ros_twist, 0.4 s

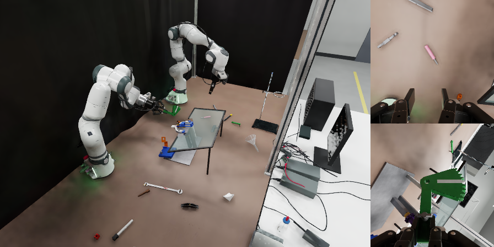R 147 38 210, 93 18 -31, 16 57 80, 19. L 382 374 293, -24 1 -97, 22 -97 -7, 44. Camera 954 -1103 1122, -39 70 -60, 88 48 0

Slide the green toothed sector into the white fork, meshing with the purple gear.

right_twist: {linear: {x: -0.006, y: -0.002, z: -0.053}, angular: {x: 0.66, y: 0.21, z: -0.25}}
right_gripper: {position: 0.000}
left_twist: {linear: {x: 0.006, y: 0.052, z: -0.020}, angular: {x: -0.05, y: -0.41, z: -0.41}}
left_gripper: {position: 0.044}
